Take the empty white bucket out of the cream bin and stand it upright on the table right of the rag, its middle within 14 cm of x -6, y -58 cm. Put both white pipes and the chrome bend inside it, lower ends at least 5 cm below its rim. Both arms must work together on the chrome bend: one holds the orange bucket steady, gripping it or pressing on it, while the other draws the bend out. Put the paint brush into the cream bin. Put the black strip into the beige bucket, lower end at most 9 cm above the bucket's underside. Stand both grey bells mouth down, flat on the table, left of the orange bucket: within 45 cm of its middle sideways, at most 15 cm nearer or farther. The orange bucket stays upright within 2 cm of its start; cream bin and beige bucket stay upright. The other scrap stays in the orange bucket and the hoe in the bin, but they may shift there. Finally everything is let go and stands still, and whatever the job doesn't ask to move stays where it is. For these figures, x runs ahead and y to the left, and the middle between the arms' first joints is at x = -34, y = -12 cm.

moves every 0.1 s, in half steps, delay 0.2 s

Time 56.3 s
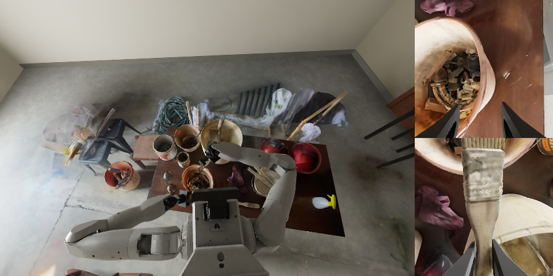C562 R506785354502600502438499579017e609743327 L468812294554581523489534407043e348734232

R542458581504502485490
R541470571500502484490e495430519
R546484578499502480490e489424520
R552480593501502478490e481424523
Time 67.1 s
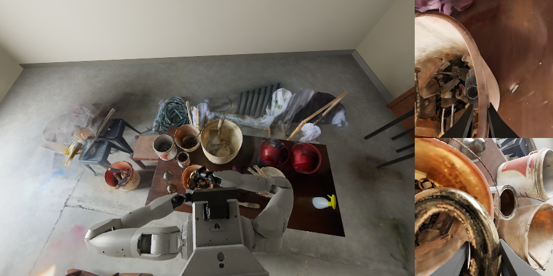C562 R474804339440569540467433566031e614779300 L476827299554580524489536407015e356756233

R498470498
R496482503e494502501
R498492502e495506497
R498496500
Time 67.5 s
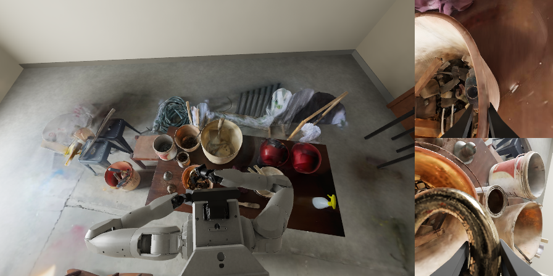C562 R475796339440569540466433566031e613777302 L476827299554580524489536407015e356756233

R497502496
hold
hold
hold
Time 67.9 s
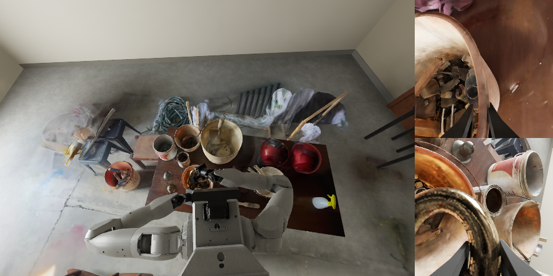C562 R475795339440569540467433566031e613778302 L476827299554580524489536407015e356756233

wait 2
R524484497499494496490
R547468491501490494490
R574452491503486492490
R589446501506486489490
